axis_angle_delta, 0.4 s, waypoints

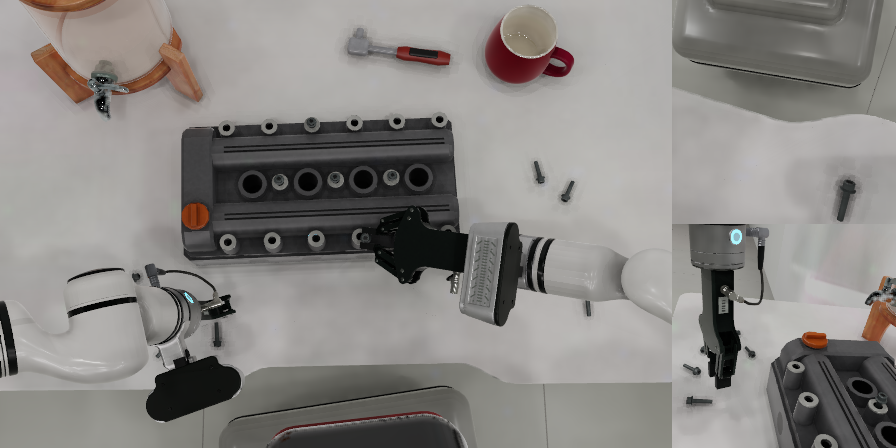R 306 -46 128, 31 79 -53, 95 -23 20, 12. L 240 166 54, 7 -10 -99, -23 97 -12, 22. Camera 160 12 972, 20 -2 -98, -10 -99 0

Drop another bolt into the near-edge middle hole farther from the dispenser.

right position: 0.7 0.5 -0.7; rotation: 0.46 0.48 -0.75 15.8; gripper: 0.0
left position: -0.4 0.0 -1.0; rotation: 0.47 -0.40 -0.78 13.1; gripper: 2.3
